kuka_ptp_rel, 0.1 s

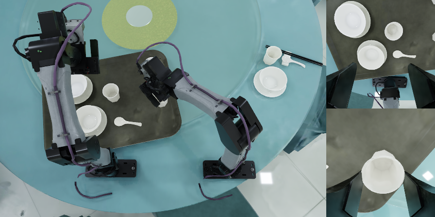R joints 44 99 73 -37 0 0, 278 38 69, 32 31 -90, 69 -72 0, 65. L joints 12 86 111 -87 4 9, 274 280 286, 47 2 -88, 2 -100 -1, 87. Camera -124 -4 1003, 35 3 -94, 1 -100 -3

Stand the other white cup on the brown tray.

R: PTP_REL {A1 0.04, A2 0.22, A3 0.21, A4 -0.26, A5 0.04, A6 0.02}
R: GRIP(86.9)
L: GRIP(87.0)
